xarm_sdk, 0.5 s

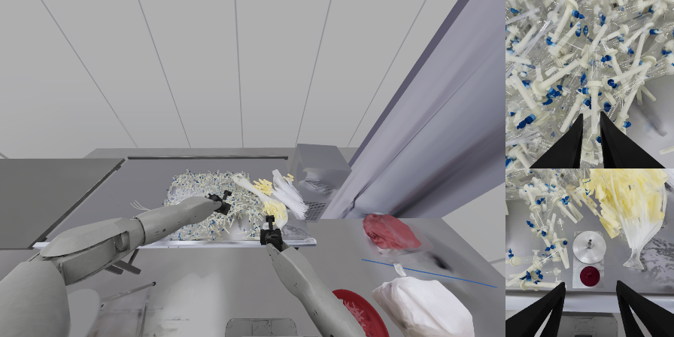R 495 -31 84, 58 1 -81, 2 -100 1, 57. L 649 228 76, 36 -16 -92, -40 -92 0, 18. Base. Camera 156 61 877, 74 0 -67, 0 -100 0
right.set_servo_cartesian([494.7, -31.1, 84.3, 179.4, -35.4, 1.6])
right.set_gripper_position(541)
left.set_servo_cartesian([649.1, 228.0, 76.2, -179.9, -23.2, -23.6])
left.set_gripper_position(171)
base.move(0.0, 0.0, 0.0)

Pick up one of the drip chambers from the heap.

right.set_servo_cartesian([493.6, -29.9, 84.7, 179.6, -35.3, 1.6])
right.set_gripper_position(543)
left.set_servo_cartesian([648.7, 226.5, 75.2, -179.9, -23.3, -23.6])
left.set_gripper_position(0)
